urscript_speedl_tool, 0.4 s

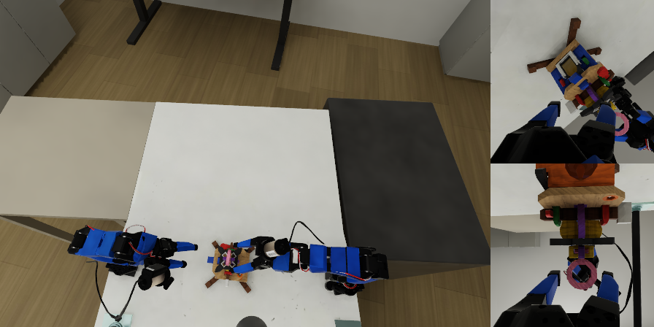R -3 653 102, -94 32 13, -14 -1 -99, 48. L -134 680 95, 72 68 -10, 56 -49 66, 45. Camera 824, 2 88 47, 100 -2 0

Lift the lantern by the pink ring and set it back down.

speedl(in_tool([-0.004, 0.003, 0.032, -0.01, -0.01, -0.01]), a=5) # right
rq_move(170) # right
speedl(in_tool([0.000, 0.000, 0.000, 0.00, 0.00, 0.00]), a=5) # left
rq_move(152) # left
